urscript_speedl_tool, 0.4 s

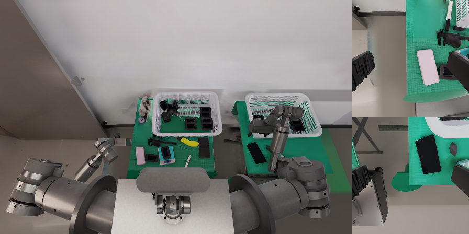R 523 1186 521, 0 100 -1, 100 0 0, 96. L -322 1240 495, 14 91 39, 99 -13 -5, 86. Camera 1440, 1 88 48, 100 -1 0

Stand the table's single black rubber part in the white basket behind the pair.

speedl(in_tool([0.034, -0.093, 0.042, 0.02, 0.11, -0.38]), a=5) # right
rq_move(1) # right
speedl(in_tool([0.000, 0.001, 0.001, 0.00, 0.00, 0.00]), a=5) # left
rq_move(26) # left
